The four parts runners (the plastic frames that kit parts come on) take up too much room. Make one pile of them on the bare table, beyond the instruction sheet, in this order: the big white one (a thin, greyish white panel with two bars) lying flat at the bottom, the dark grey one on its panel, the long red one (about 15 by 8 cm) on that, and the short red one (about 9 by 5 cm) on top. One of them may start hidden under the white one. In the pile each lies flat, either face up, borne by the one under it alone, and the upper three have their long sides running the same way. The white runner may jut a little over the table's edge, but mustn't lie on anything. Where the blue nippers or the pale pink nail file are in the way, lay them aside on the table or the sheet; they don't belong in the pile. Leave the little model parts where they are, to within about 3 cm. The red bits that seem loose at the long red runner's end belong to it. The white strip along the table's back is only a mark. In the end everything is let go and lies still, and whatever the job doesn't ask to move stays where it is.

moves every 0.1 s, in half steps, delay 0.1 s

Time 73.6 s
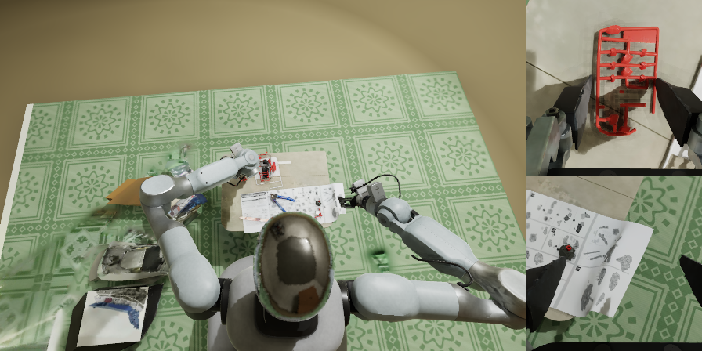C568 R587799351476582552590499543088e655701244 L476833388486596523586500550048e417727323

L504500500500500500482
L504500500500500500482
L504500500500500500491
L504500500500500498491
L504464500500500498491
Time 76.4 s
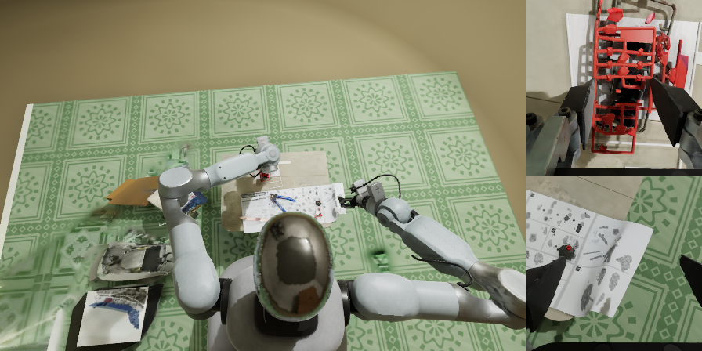C568 R587799351476582552590499543088e655701244 L502827392495596526598500520044e431727330

L502500502500500500516
L502500500500500500506
hold
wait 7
L500480500
L500462500
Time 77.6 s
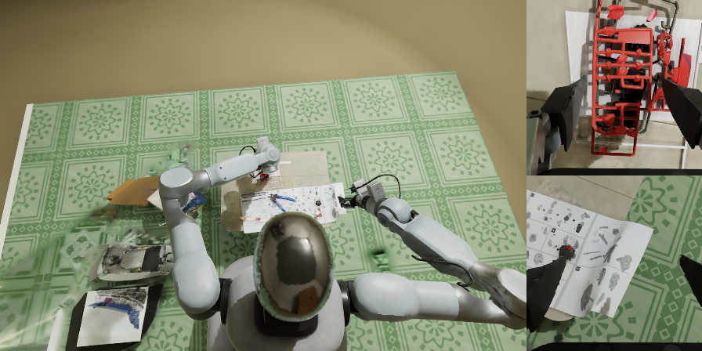C568 R587799351476582552590499543088e655701244 L502827392495596526598500520061e431727330

L496442504
L492434502
L464438496
L439446489
L411454483
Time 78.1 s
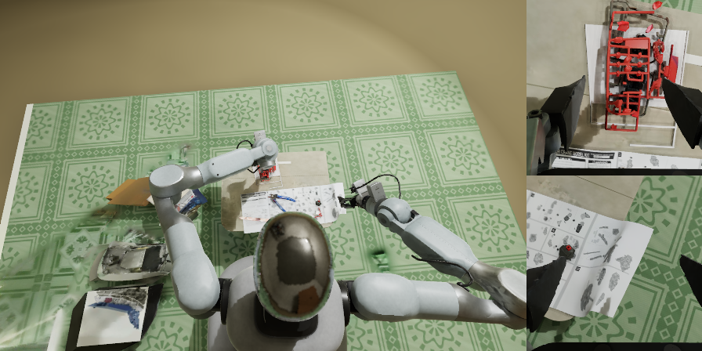C568 R587799351476582552590499543088e655701244 L498813391495596526598500520061e424721328

L407452479
L413458481
L431464484
L455476488
L468482494
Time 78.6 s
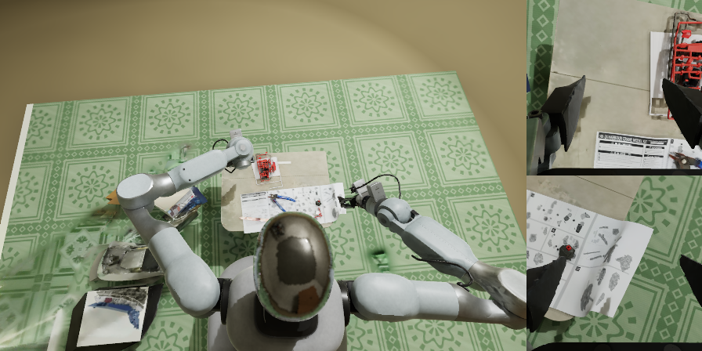C568 R587799351476582552590499543088e655701244 L477804387495596526598500520061e407714319

L486492497
L494496500
hold
hold
hold
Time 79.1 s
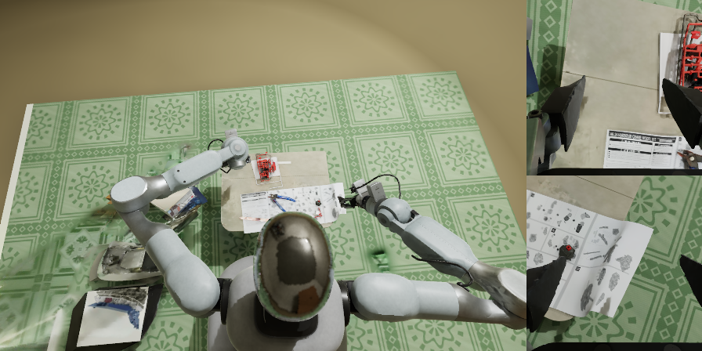C568 R587799351476582552590499543088e655701244 L474802386495596526598500520061e404713317

hold
hold
hold
hold
hold
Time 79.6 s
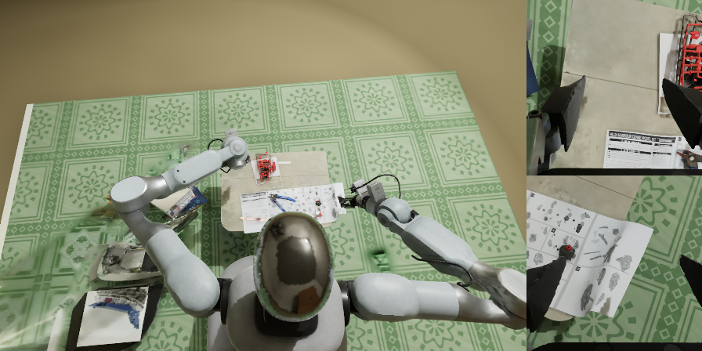C568 R587799351476582552590499543088e655701244 L474802386495596526598500520061e404713316

hold
hold
hold
hold
hold
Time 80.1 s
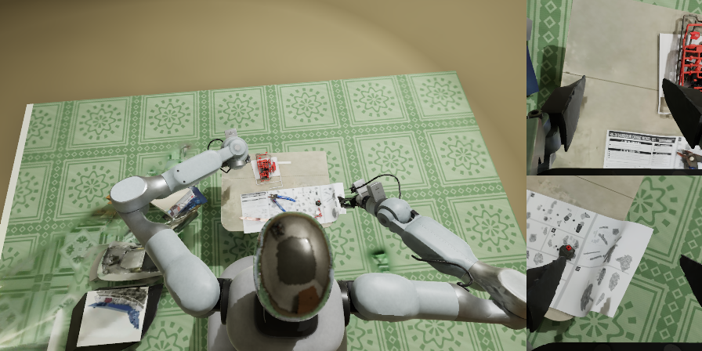C568 R587799351476582552590499543088e655701244 L474802386495596526598500520061e404713316

done
